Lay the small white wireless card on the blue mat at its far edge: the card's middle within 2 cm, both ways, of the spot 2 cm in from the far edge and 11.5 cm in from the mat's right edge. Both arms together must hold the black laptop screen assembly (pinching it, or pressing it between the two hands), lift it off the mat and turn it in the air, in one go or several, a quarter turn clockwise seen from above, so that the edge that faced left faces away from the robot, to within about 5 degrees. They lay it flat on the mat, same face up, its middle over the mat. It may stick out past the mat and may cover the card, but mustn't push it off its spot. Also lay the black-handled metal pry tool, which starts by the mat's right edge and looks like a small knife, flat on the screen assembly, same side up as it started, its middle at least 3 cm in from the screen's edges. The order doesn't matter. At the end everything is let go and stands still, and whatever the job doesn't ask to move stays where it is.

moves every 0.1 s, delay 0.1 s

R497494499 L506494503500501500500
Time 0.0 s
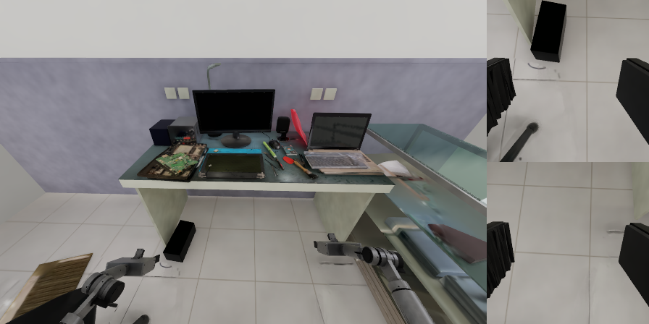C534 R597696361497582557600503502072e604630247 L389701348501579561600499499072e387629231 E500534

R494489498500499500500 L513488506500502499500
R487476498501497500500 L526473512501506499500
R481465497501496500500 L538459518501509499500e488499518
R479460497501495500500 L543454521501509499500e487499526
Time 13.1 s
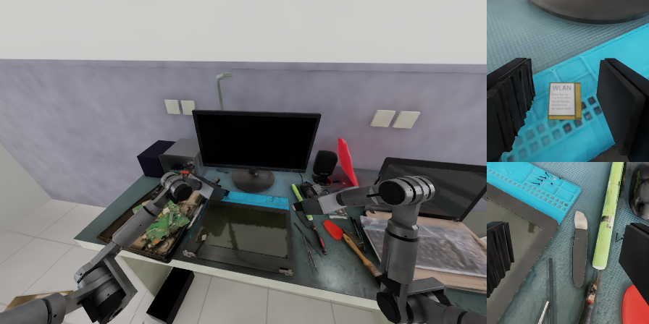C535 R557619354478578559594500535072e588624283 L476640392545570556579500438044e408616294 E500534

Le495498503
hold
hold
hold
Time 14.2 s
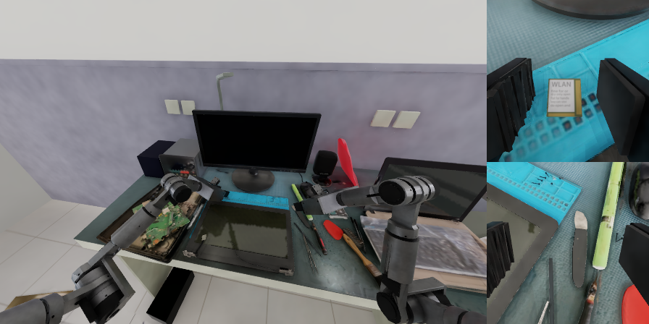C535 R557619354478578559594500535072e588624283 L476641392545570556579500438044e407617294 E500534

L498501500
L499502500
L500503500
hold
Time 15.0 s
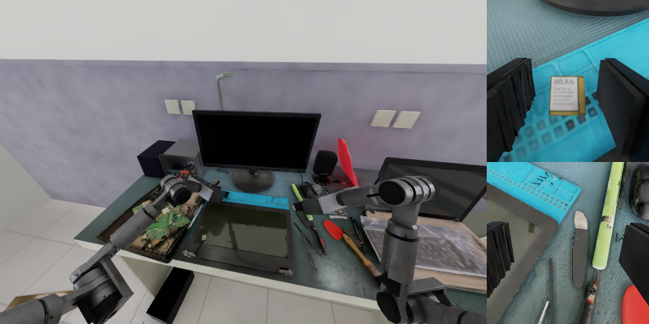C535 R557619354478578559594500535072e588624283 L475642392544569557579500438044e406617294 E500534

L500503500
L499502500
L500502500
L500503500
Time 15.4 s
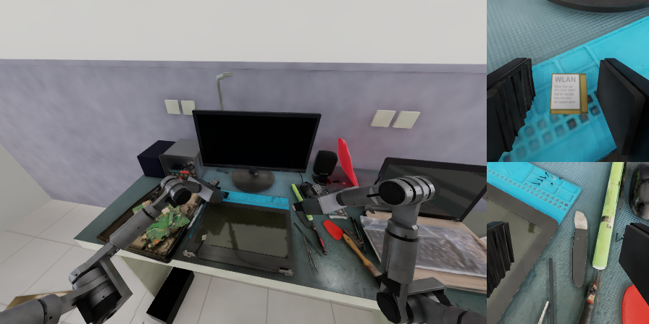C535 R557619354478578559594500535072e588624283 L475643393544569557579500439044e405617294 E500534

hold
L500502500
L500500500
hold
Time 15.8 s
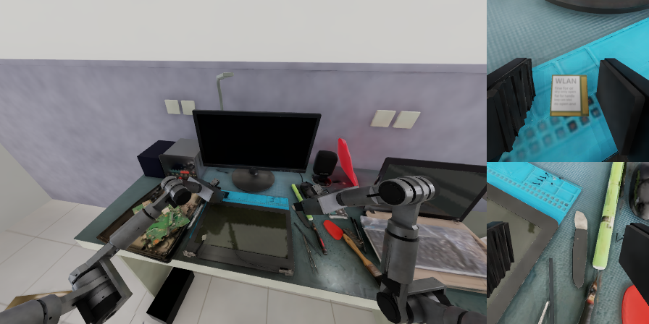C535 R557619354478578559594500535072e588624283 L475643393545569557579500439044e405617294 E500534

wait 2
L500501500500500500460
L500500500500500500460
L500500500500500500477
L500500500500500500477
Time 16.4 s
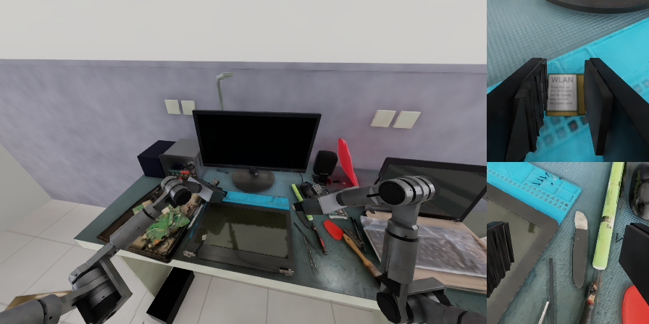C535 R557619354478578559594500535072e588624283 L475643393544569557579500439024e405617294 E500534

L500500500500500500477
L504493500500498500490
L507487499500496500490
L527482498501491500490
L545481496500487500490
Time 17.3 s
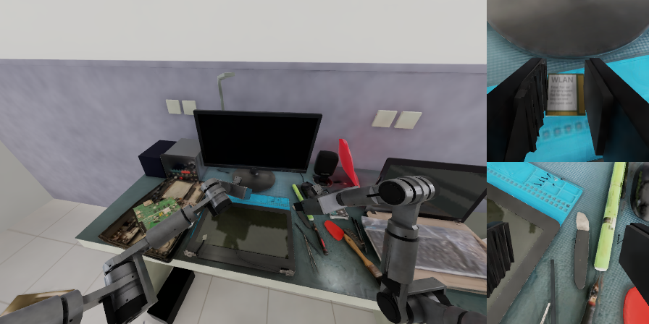C535 R557619354478578559594500535072e588624283 L500638390527570566593499463024e429608296 E500534

L549506494501488501490
L543508494501491500490
L524508499501493501490
L509505503502496503490
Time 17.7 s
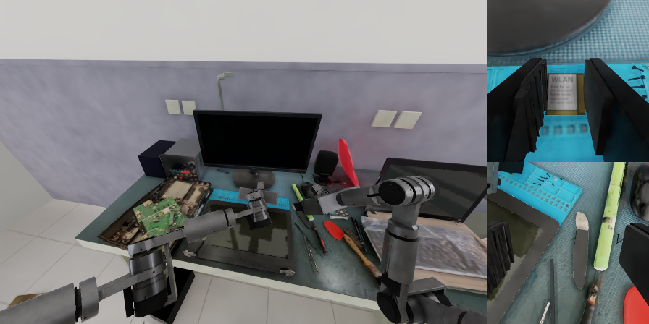C535 R557619354478578559594500534072e588624283 L521642386516570569598498479025e447592297 E500534

L504502502
L500497503
hold
hold
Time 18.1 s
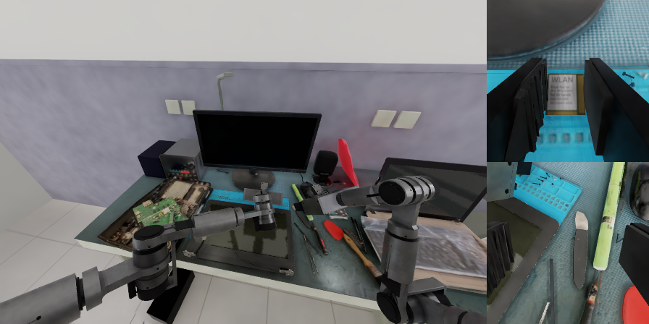C535 R557619354478578559594500535072e588624283 L523642387513569571598500481025e452584297 E500534

hold
L500502500
L500504500
L500504500
L500502500
L500500500500500500514
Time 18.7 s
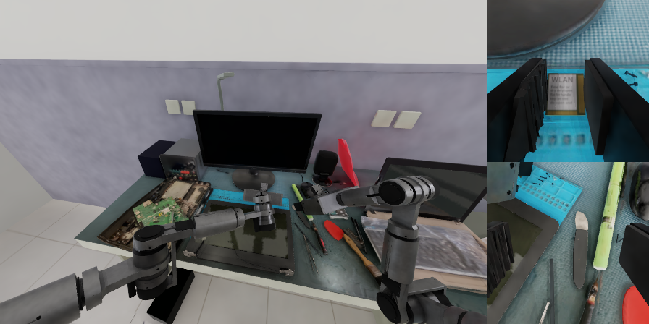C535 R557619354478578559594500535072e589624283 L523643387513569571598501481025e452584297 E500534

Re505499503 L500500500500500500510
Re505500503
hold
hold
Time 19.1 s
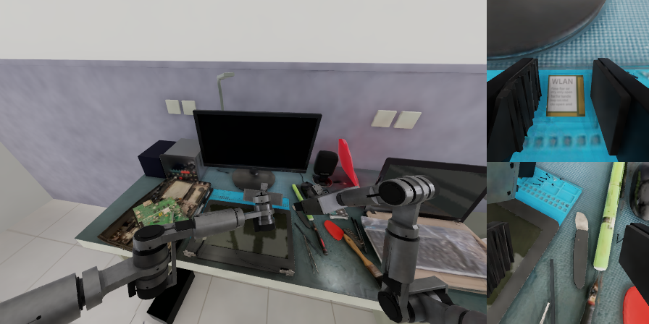C535 R557619354478578559594500534072e590624283 L523643387513569571598500481035e452584297 E500534

hold
hold
L498493496498500500500
L497486493497500500500
L491478478493500501505
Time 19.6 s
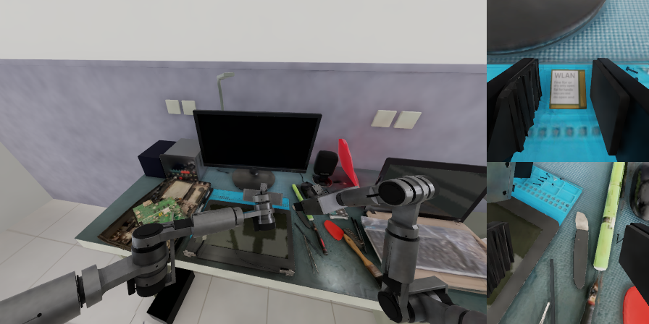C535 R557619354478578559594500534072e590624283 L522642386513571569598500482035e450584299 E500534

L486473461489500502505e472490528
R494501502500497501500 L484476455489500501515e473490524
R487502504501494502500 L483480453489501501514
R472505507501487505500e505502498 L484485451489501501518
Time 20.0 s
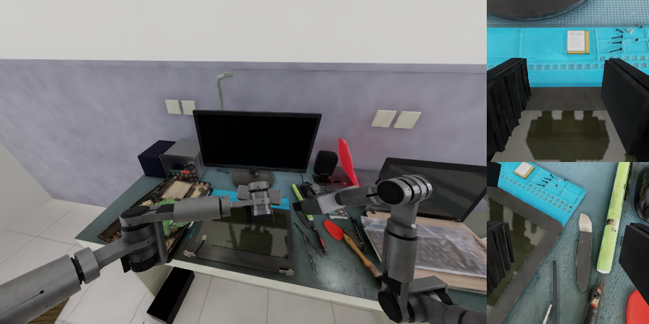C535 R555619354476577559593501537072e590624283 L516632369510581558598501482052e440581308 E500534

R459508510501480508500e505501498 L483488451489500502515
R458510512501479508500 L483492450489500502507
R457510512500479508500 L482493448488500501500
R456509511500479508500 L482497447488500501500
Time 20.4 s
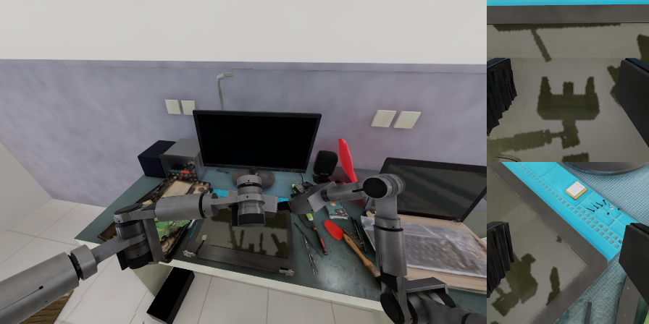C535 R538623359451572549577509563072e590624283 L507627347507590543598501482071e436583310 E500534

R455508512501479509500 L482500447488500501500
R455508512501479509500 L482502447488500502500
R457508511501479508500 L482503448489500502500e496509497
R457512511501479509500 L483511449489501501500e493514496
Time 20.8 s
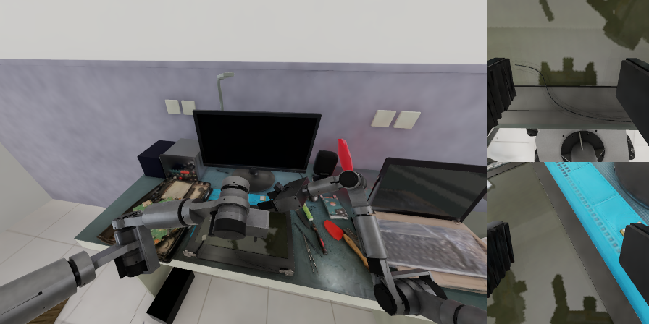C535 R518627364429564530551516584072e587621287 L499627324504596526599500483072e433588309 E500534

R458515511501479509500 L483519451488501502500
R470519508500483507500 L488527469490500502500
R483520505500487505500 L495531486493500501500
R493516502500491504500 L497524494495500501500
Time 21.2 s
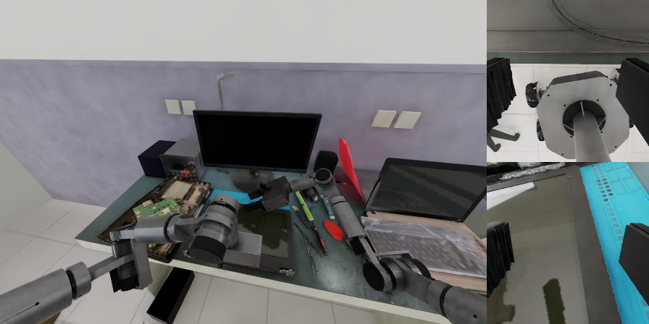C535 R503634368417555509523520595072e583615295 L493636308503599511598499483072e430594306 E500534

R499511500499495502500 L498514499497500501500e493498504
R500504501 L500506500e495495506
hold
hold
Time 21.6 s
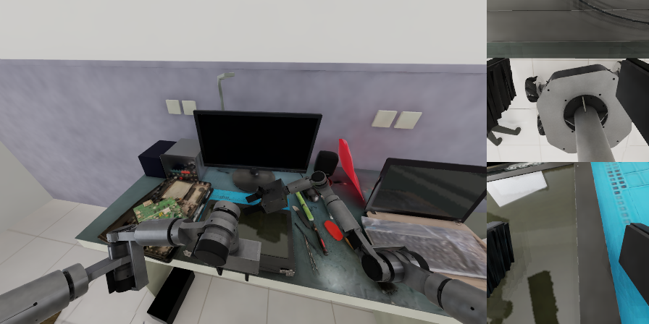C535 R502638368415552503516521596072e584612298 L493642306502600507598500482072e428596306 E500534

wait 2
R500501500 L500501500
R500502500 L500503500
L500502500
R501502501 L500502501
R500502501 L500503501e496494506
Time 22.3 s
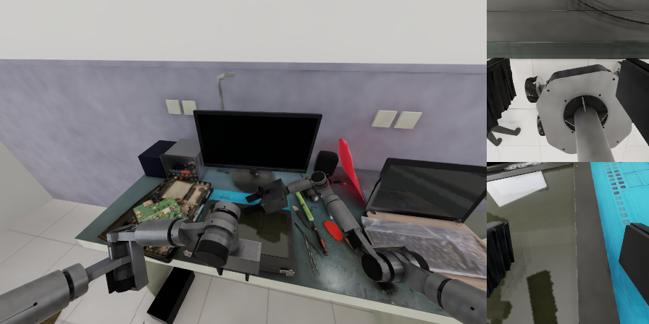C535 R502638368415552503516521597072e584612298 L493642307502600507598500482072e428596306 E500534

R500502501 L500503500e496493507
R500502501 L499502502500499500500
R501502501 L500502501
R501502500 L500502500
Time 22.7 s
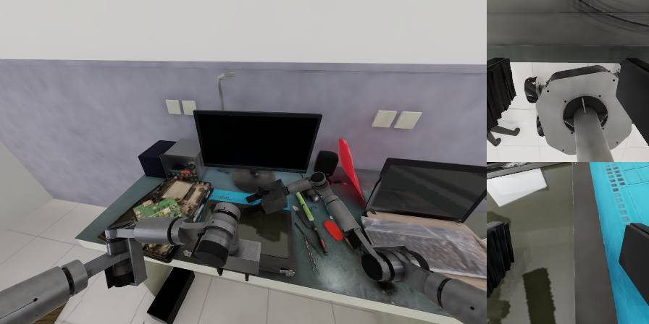C535 R502639369415552503516521597072e584612298 L493643307502600507598500483072e427594308 E500534

R500502500 L500503500
R500503500 L500503500
R500502500 L500503500e498494505
R500502500 L500503500e497493505
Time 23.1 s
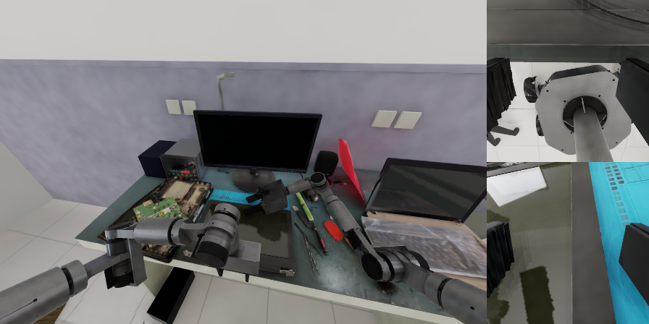C535 R502640369415552503516520597072e584612298 L493644307502600506599499483072e427594308 E500534

R500502500 L499502502
R500502500
R500502500
R500503500
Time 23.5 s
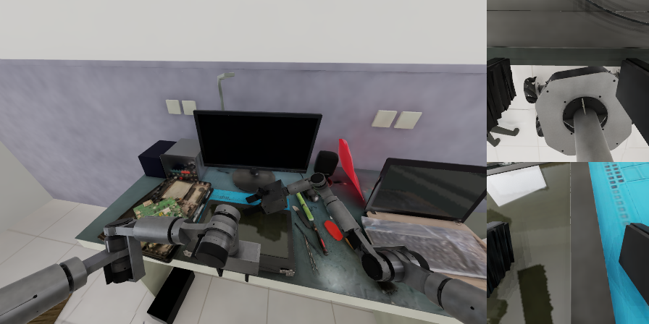C535 R502640369415552503516520597072e584612298 L493645307501600507599500483072e426593309 E500534

R500502500
R500502500
R500503500 Le499494504
R500500500
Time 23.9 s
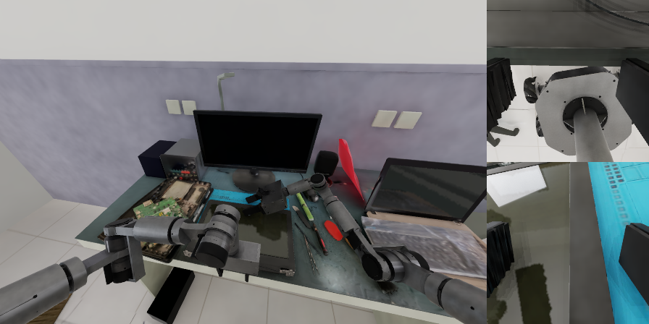C535 R502641369414552503516520597072e584612298 L493645307502600507599500483072e426593309 E500534

R500500500 L500500500
hold
hold
R500500498 L500500502
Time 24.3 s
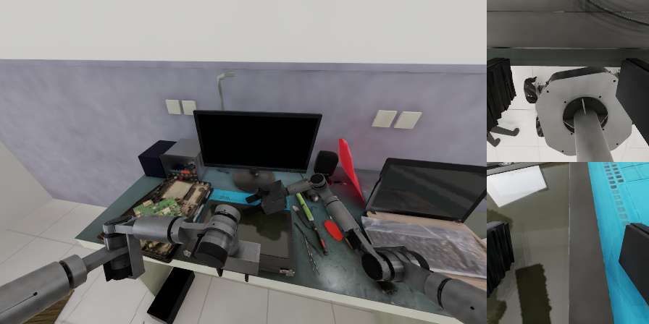C535 R502641369414552503516520597072e584612298 L493645307501600507599500483072e425592310 E500534

R499500494 L501500505
R498501491 L502500507
R498501490 L502500508
R499501493 L501500506
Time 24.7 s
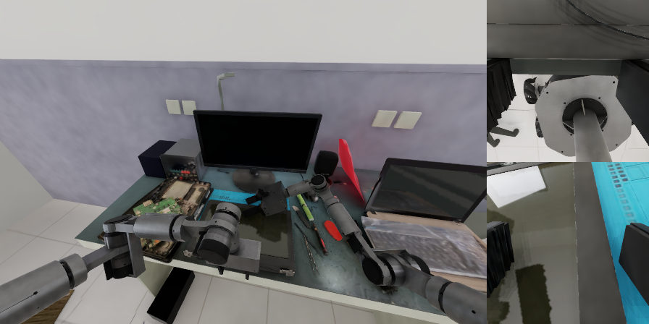C535 R502641367414552504517520597072e584613296 L493645309501600506599500483072e425591310 E500534

R500501495 L501500503
R500500496 L501500503
R499501496 L500500503
R499501496 L500500502
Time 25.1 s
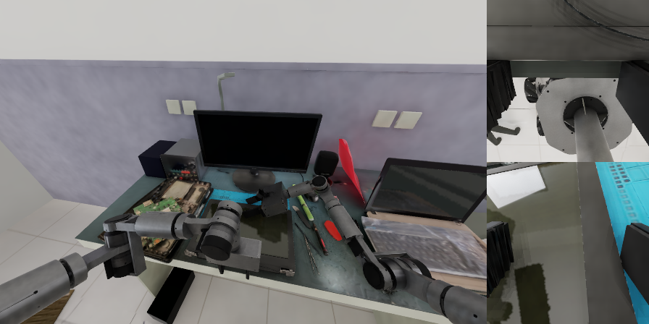C535 R502640367415552506518518597073e584615295 L493646309501600505598500482072e426591310 E500534

R499501496 L501500503
R499498496 L501497503
R499496496 L500494503
R499490496 L501489502
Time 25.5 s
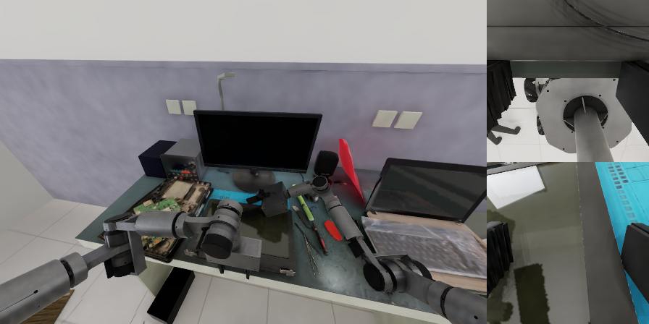C535 R503640367415552507518518597073e584615294 L494645309501600505598500482072e426590310 E500534

R499485496 L501484502
R498481497 L501480503
R498480497 L501478503
R499482497 L501481502
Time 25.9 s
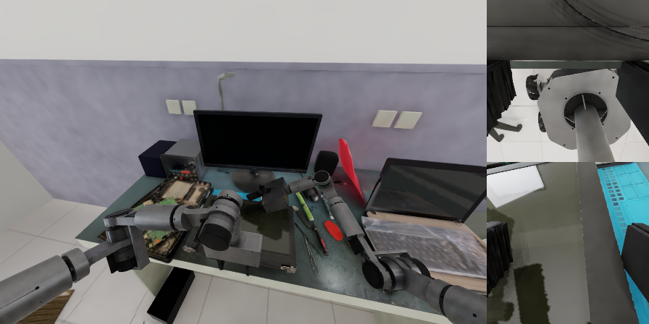C535 R503633367415552507519518597074e583614295 L493639309501600504598500482072e427587312 E500534

R499485497 L501484502
R499492497 L501491502
R499498497 L501497502e499494503
R499501496 L501499502e498495503
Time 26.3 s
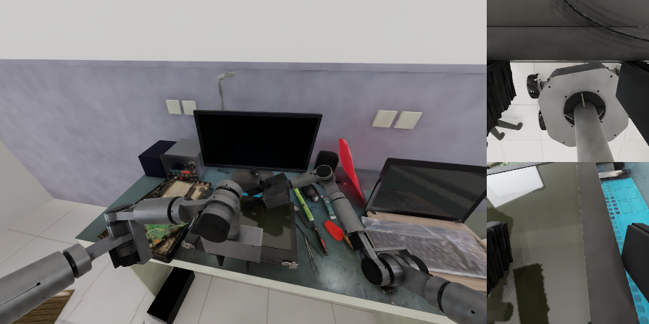C535 R503628367415552507519517597074e583613297 L494634309501600504598500482072e428584313 E500534

R498501496 L500499503
R498501497 L500500503
R499501497 L501500502
R499501496 L501499502
R499500496 L500499502
R499500497 L500500502
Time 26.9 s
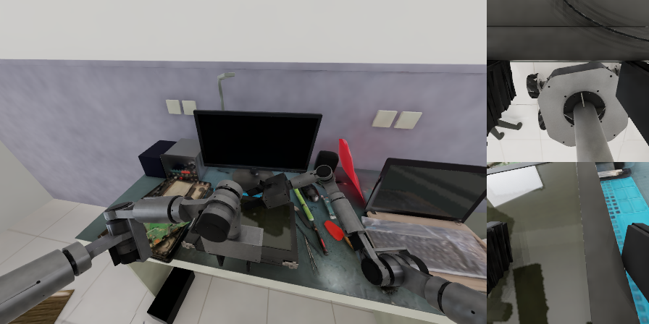C535 R503628367415552507519517597074e583613296 L494633309501600504598500482072e428583313 E500534

R499501497 L500500502
R498501496 L500499502
R498500496 L501499503
R499500497 L501500502
R499501497 L500500502
R499501497 L500499502
R499500496 L500499502
R498500496 L501500502
R498501497 L501500502
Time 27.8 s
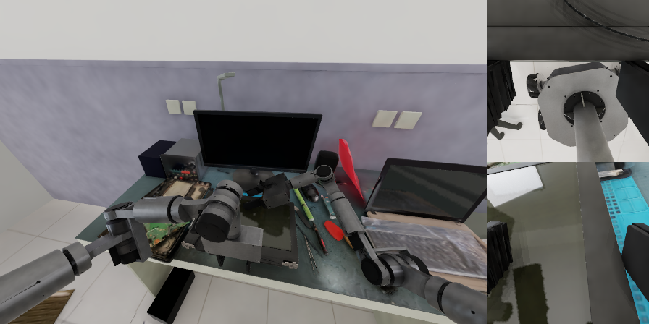C535 R503628367415552507519517597074e583613296 L494633309501600504598500482072e428583313 E500534

R499501497 L500499502
R499500496 L500499502
R499500496 L500500502
R499501497 L500500503
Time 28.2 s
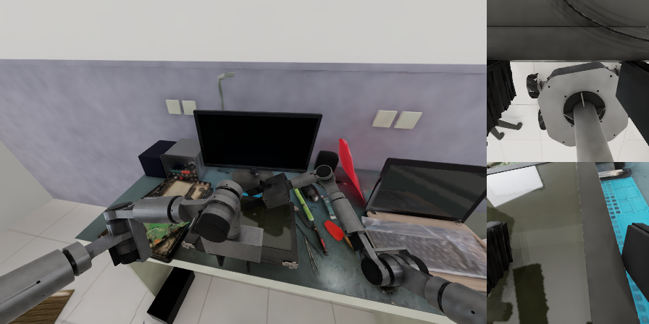C535 R503628367415552507519517597074e583613296 L494633309501600504598500482072e428583313 E500534

R498501497 L501499502
R499500497 L501499502
R499500496 L500500503
R499501497 L500500502
R499501497
R498501496 L500499503
R498500497 L500499503
R499500497 L500500502
R500501496499502500500 L498500502500502500500
R502500496499504500500 L496499503500504500500
R505500495498508500500 L491499505501508500500
R507501494498512501500 L486500506501513500500
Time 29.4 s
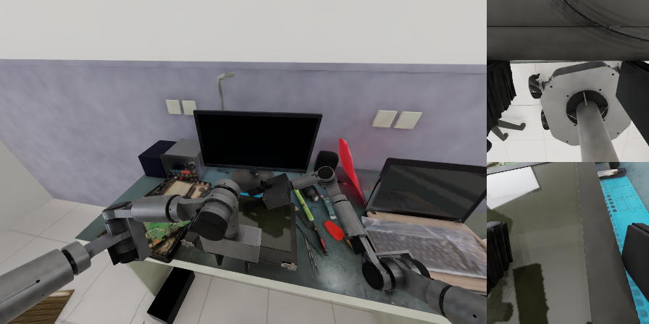C535 R504628367415552512524517596074e583616293 L492633310501600504597500477072e426584314 E500534

R509501492499516501500 L483500507500516500500
R511501491499518500500 L481500509500518499500
R510500489499518500500 L481500511501519499500
R509500488499518501500 L481499511501519500500
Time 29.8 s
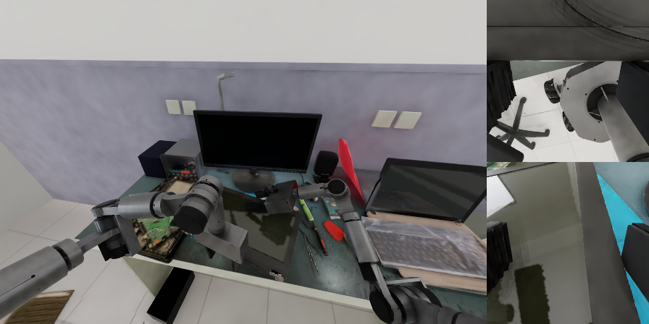C535 R509628365421552533547518586074e584624280 L484634313502600504589500454072e417584316 E500534

R509502486499518501500 L482499512500519500500
R508501486499518501500e503512465 L483499513500519500500
R506501485499518500500e505510467 L484500514501519500500
R506501483499518500500 L486500515501519499500
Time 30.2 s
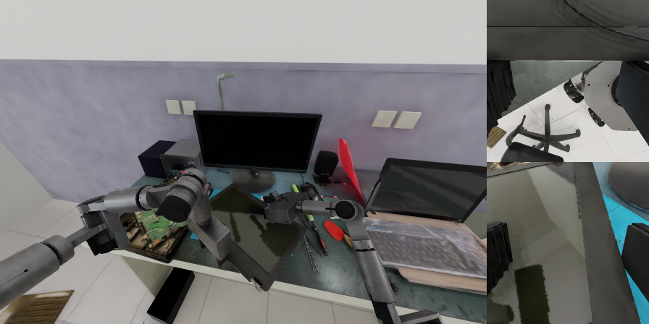C535 R515628361434552554570518569074e583630265 L476634318503600503572500431072e408583318 E500534

R505501482499518501500 L487499515500519499500
R504501482498517501500e497504470 L488499516500519500500e487500501
R503500481499518501500e498502473 L489499517500518500500e489500500
R502499482500518501500 L491500516500518499500
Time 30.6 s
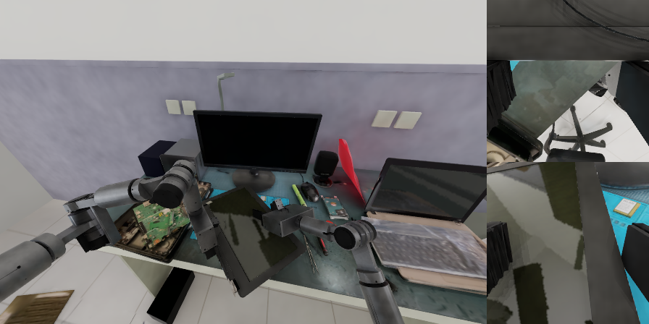C535 R519629355452553570587518546074e580631250 L469634325503600501548500413072e401582319 E500534

R500500480499518501500 L493500516500518499500
R499499480499518502500e484494473 L494499516500518500500
R498499480499518501500e494498487 L496499517500518500500
R498498481500517501500 L498499517501518499500
